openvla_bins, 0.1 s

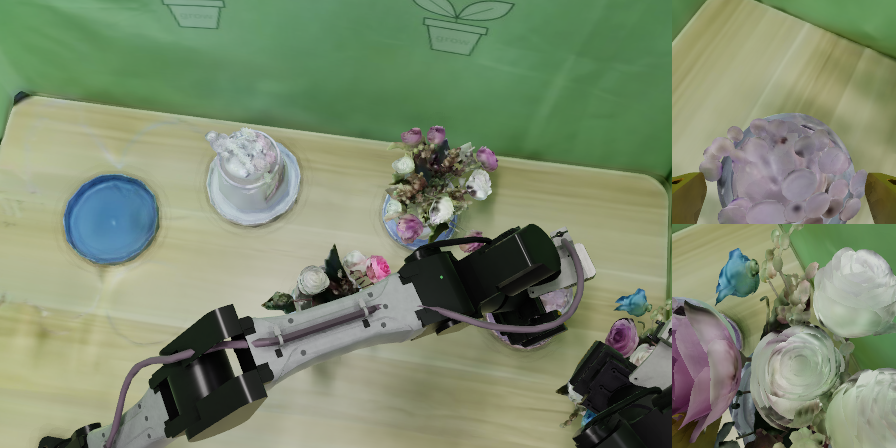R 334 172 854, 35 -20 91, 82 53 -20, 67. L 260 77 980, 65 3 76, 33 89 -32, 81. Camera 1081, 0 -34 -94

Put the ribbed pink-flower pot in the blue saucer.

128 128 128 128 128 128 72 128 128 129 128 128 128 218
